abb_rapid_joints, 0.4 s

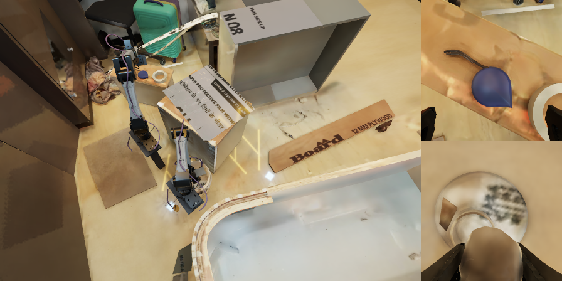R joints 57 180 42 48 19 71, 126 -106 98, 28 -16 -95, -25 -96 9, 39. L joints 64 143 112 -25 0 0, 269 745 423, 25 49 -83, 89 -45 0, 89. Camera -63 -488 1559, 28 34 -90, 77 -63 0
T_ROB_R: MoveAbsJ [57.3,179.5,42.4,48.1,18.8,70.6], vmax, fine, tool0;
T_ROB_R: g_MoveTo 38.6;
T_ROB_L: MoveAbsJ [63.7,142.9,111.7,-25.4,0.2,0.3], vmax, fine, tool0;
T_ROB_L: g_MoveTo 89.0;

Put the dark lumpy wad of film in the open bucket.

T_ROB_R: MoveAbsJ [57.0,192.5,52.0,60.5,17.0,61.1], vmax, fine, tool0;
T_ROB_R: g_MoveTo 33.6;
T_ROB_L: g_MoveTo 89.6;
